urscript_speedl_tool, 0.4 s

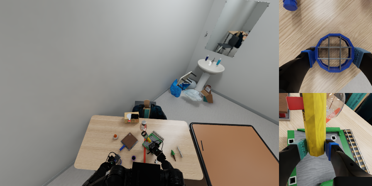R 136 1105 390, -35 49 80, 79 -30 53, 30. L -174 1171 236, 38 86 33, 68 -2 -73, 61. Camera 1195, 2 72 70, 100 -2 0

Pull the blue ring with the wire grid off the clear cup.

speedl(in_tool([0.000, 0.000, 0.000, 0.00, 0.00, 0.00]), a=5) # right
rq_move(255) # right
speedl(in_tool([-0.013, 0.000, 0.015, 0.00, 0.00, 0.00]), a=5) # left
rq_move(200) # left
